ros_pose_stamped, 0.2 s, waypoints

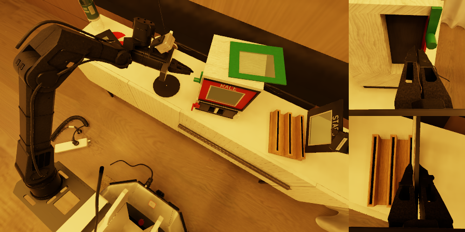R 568 -370 448, 69 23 -68, 32 -95 0, 4. L 488 111 487, 28 -94 -17, -96 -28 0, 0. Camera 183 -33 919, 32 21 -92, 54 -84 0
right_pose: {position: {x: 0.5676, y: -0.3704, z: 0.4475}, orientation: {x: -0.905, y: -0.147, z: -0.394, w: 0.064}}
right_gripper: {position: 0.0039}
left_pose: {position: {x: 0.4878, y: 0.1109, z: 0.4868}, orientation: {x: 0.614, y: -0.457, z: 0.515, w: 0.385}}
left_gripper: {position: 0.0000}

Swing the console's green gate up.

right_pose: {position: {x: 0.5668, y: -0.3679, z: 0.4416}, orientation: {x: -0.906, y: -0.147, z: -0.392, w: 0.066}}
right_gripper: {position: 0.0000}
left_pose: {position: {x: 0.4878, y: 0.1109, z: 0.4869}, orientation: {x: 0.615, y: -0.456, z: 0.515, w: 0.385}}
